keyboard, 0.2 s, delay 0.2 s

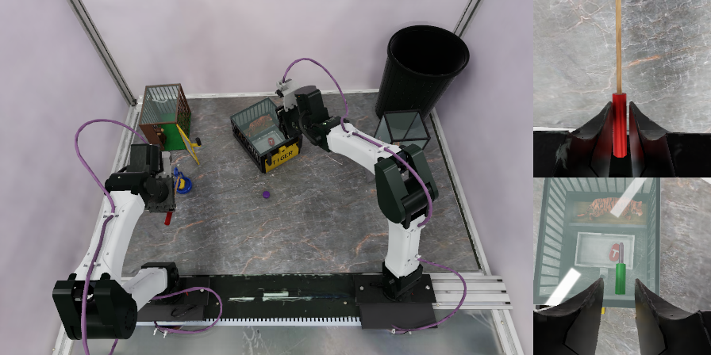R 22 790 648, -49 52 69, 82 2 57, 30. L -308 810 380, -3 92 39, 100 0 7, 14. Camera 949, -4 86 50, 100 4 0

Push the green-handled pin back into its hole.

R> f6 s1 L> r3 i1 x14
